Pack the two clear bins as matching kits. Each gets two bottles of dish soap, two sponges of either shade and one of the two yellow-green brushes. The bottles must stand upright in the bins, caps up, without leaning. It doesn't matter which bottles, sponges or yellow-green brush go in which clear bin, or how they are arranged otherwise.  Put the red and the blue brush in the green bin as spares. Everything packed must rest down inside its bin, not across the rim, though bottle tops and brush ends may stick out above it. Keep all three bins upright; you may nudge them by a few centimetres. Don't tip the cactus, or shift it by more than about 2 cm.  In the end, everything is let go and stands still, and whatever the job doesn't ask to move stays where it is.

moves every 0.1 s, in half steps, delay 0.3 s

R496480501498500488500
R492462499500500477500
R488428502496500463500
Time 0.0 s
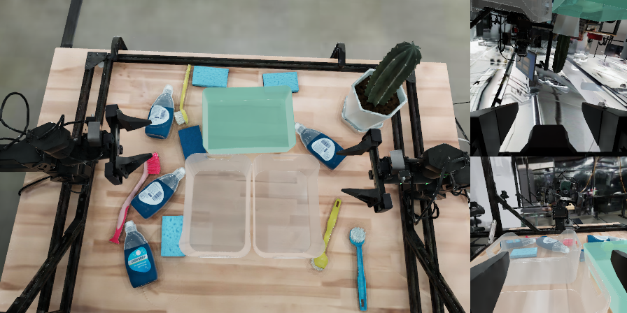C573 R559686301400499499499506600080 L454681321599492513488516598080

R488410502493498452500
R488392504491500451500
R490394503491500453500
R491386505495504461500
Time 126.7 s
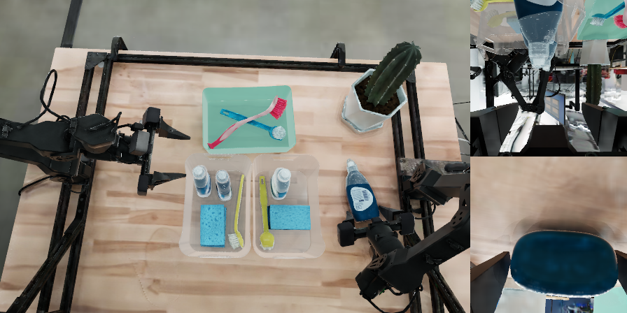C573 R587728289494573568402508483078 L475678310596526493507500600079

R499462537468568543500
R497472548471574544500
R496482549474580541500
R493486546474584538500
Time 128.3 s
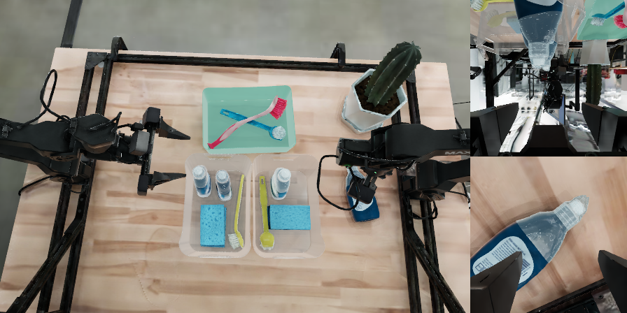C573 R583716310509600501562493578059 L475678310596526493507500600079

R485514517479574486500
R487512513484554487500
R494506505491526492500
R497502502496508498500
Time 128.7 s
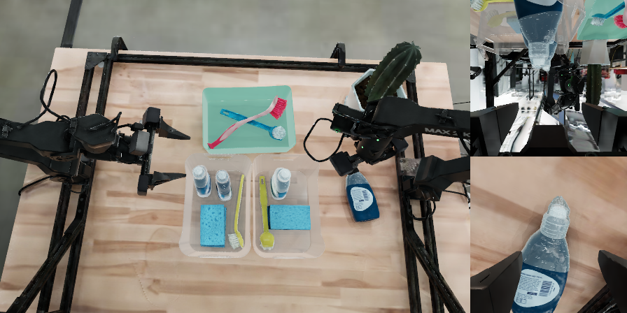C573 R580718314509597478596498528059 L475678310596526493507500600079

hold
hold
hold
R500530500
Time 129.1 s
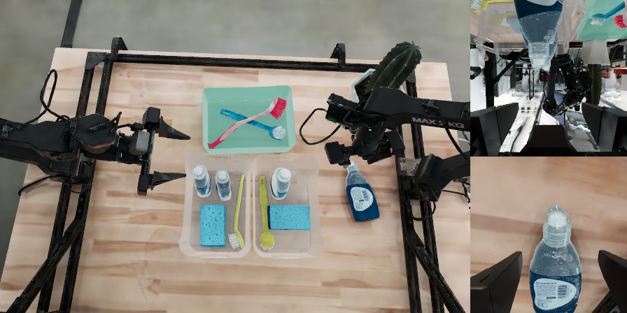C573 R579719316510596474598495517059 L475678310596526493507500600079

R501558502499498498500
R503560500
R503544500
R503522498500500500460
R500508500500500500460
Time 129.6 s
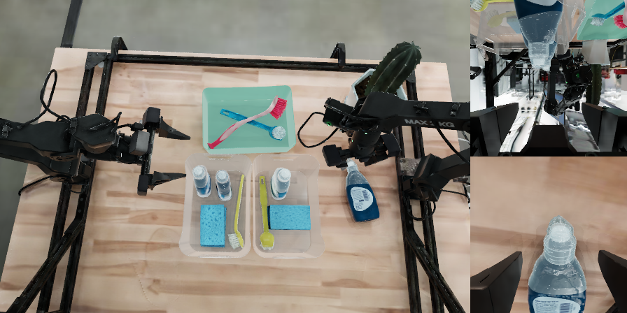C573 R579728316510596473598495518059 L475678310596526493507500600079

R500500500500500500460
R500500500500500500473
R500500500500500500474
R500500500500500500474
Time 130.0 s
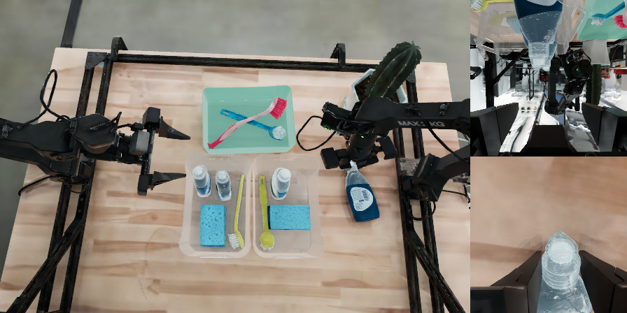C573 R580730316510596473598495519026 L475678310596526493507500600079

R500500500500500500474
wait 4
R496478495500498510490
R493456491502496519490
R481442482507488538490
R472438474511482553490
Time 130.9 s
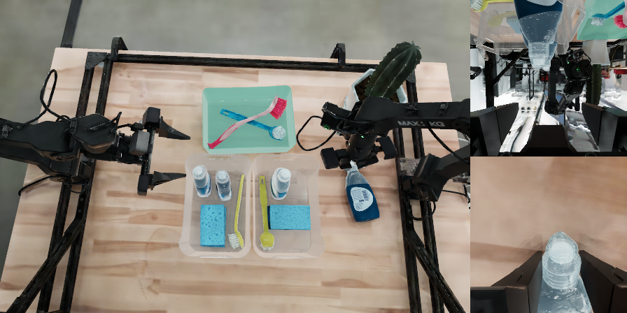C573 R579729316508596474598497519026 L475678310596526493507500600079

R460430475516474559490
R453422479521470555490
R449416484524468553490
R448412485527468550490
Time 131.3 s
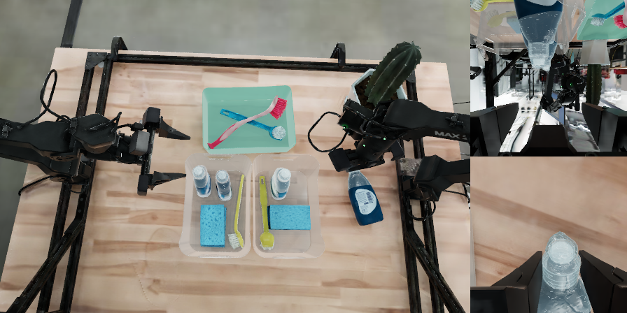C573 R575716311481596480592525531026 L475678310596526493507500600079

R447410488527468547490
R447410488530466545490
R449410490532468544490
R449410490535468544490
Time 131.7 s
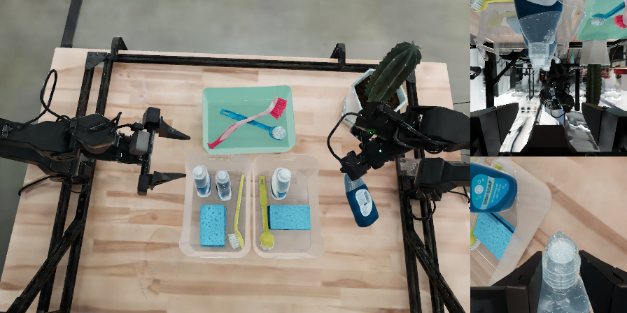C573 R566699308452587489569545556026 L475678310596526493507500600079

R450416491539470546490
R450420489541470549490
R453430489544474552490
R457438491546476555490
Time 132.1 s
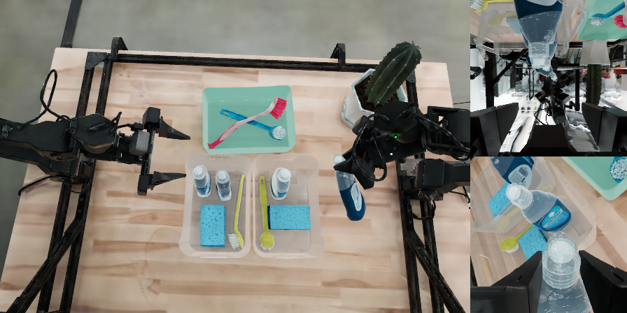C573 R556683305430571494539545580026 L475678310596526493507500600079

R458460492549482553490
R459474497553486547490
R466496499547492534490
R473510501540496525490
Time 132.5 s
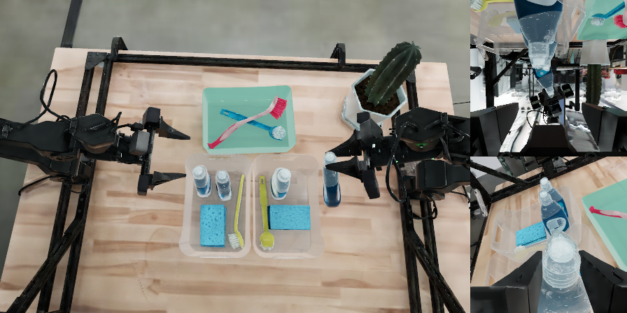C573 R547672303409542498510525596026 L475678310596526493507500600079

R484510500522498511490
R496502501508500504490
hold
hold
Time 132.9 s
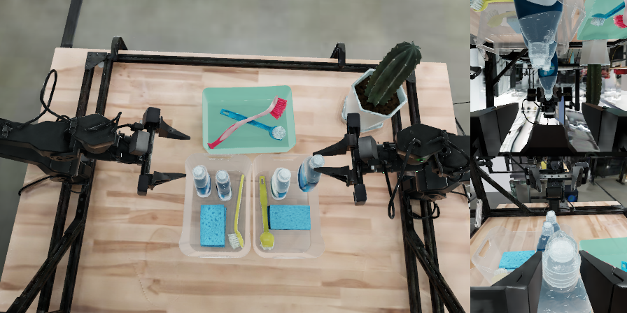C573 R542674303403525503503498600026 L475678310596526493507500600079

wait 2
R498526501
R498552501499498498490
R500572500
R499578498
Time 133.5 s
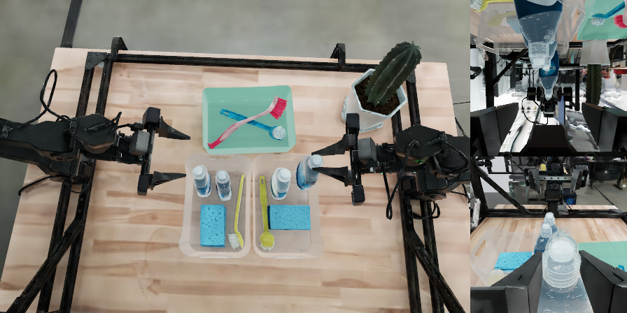C573 R542675303403525503503499600026 L475678310596526493507500600079

R499576498
R500570500
R500550500
R500534500
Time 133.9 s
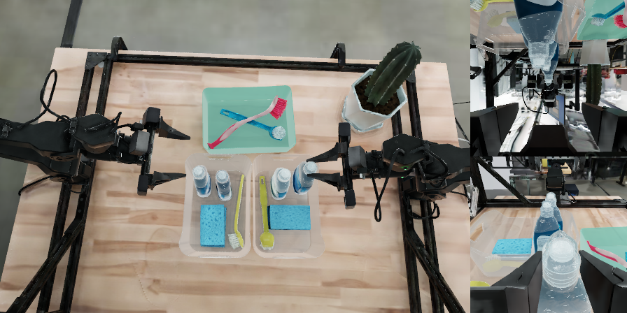C573 R542690303403526502502499600026 L475678310596526493507500600079

R500514500500500500524
R500504500500500500524
R500502500500500500521
R500502500500500500505
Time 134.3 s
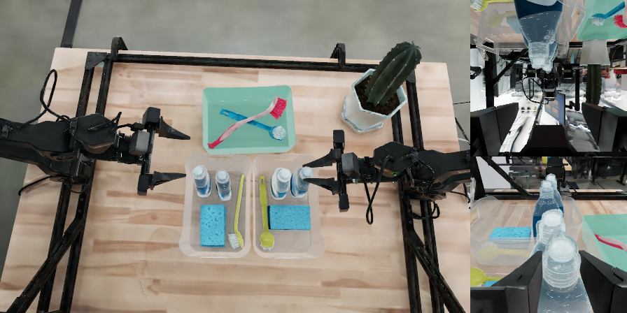C573 R542698303403525502502499600028 L475678310596526493507500600079

hold
hold
hold
hold
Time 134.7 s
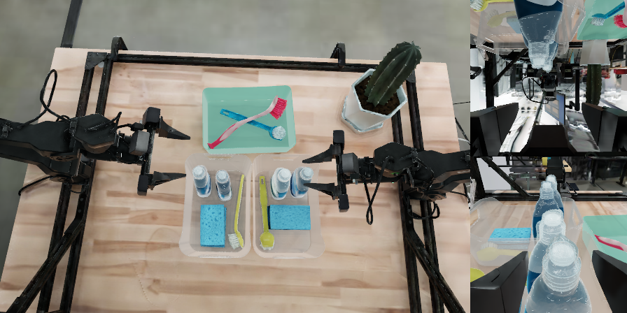C573 R542697303403525502502499600049 L475678310596526493507500600079

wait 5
R513484500
R527468499
R537440501500500497500
R541416503501498494500
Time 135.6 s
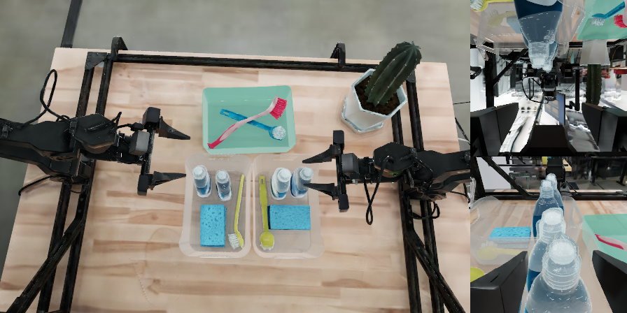C573 R542696303403524502502499600049 L475678310596526493507500600079

R535392505502498480510
R525378506505498471510
R525376503504500463525
R530384499502502458520
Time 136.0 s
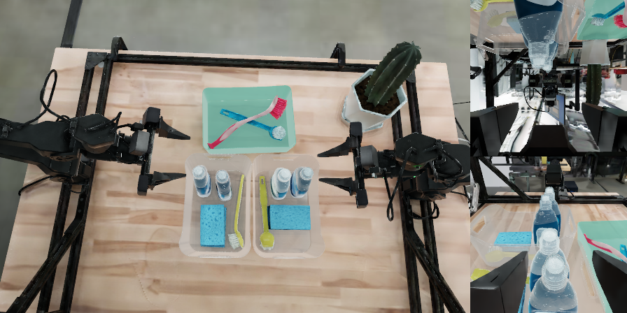C573 R550681304405531502501499600053 L475678310596526493507500600079

R546392500497504454514
R557400501491508453500
R554420503494510464500
R548438503499506473500
